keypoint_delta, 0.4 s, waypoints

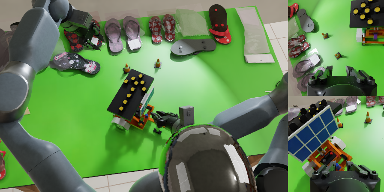R 43 1086 458, -44 67 59, 90 32 31, 25. L -168 929 678, 36 92 16, -36 30 -89, 35. Camera 1206, 0 90 44, 100 0 0

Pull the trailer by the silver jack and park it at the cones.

R486478495533533492548531473 L501499500501498506497501498
